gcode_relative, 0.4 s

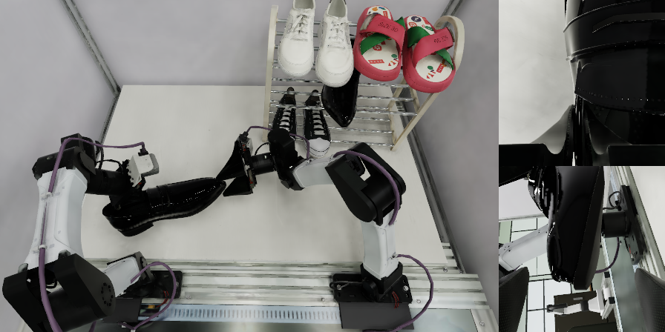R 246 95 148, -20 97 -11, -2 -12 -99, 85. L 201 312 160, 29 -51 -81, -88 -47 -2, 4. Camera -119 15 861, 51 1 -86, 2 -100 -1

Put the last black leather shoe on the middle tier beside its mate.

T1 G91 G1 X-13.4 Y33.7 Z-3.9 A0.0 B0.0 C0.1 S85.0
T2 G91 G1 X0.0 Y0.0 Z0.0 A0.0 B0.0 C0.0 S0.4
